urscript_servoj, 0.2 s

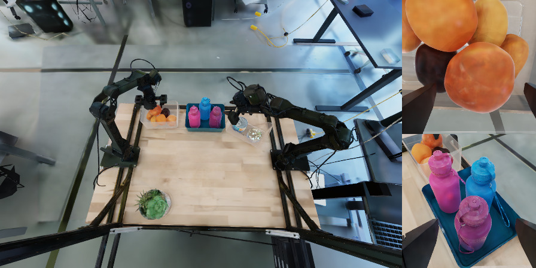R joints -30 77 64 -25 0 0, 208 -114 252, 40 67 -62, 86 -51 0, 67. L joints 65 107 81 -68 0 153, 302 321 111, -4 1 -100, -6 100 1, 79. Camera -256 21 933, 42 1 -91, 2 -100 0
servoj([-0.5268, 1.3477, 1.1205, -0.4431, -0.0017, 0.0001]) # right
rq_move(40) # right
servoj([1.1348, 1.8640, 1.4162, -1.1805, -0.0040, 2.6651]) # left
rq_move(3) # left

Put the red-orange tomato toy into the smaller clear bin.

rq_move(37) # right
servoj([1.1326, 1.8184, 1.5438, -1.3624, -0.0064, 2.6644]) # left
rq_move(1) # left
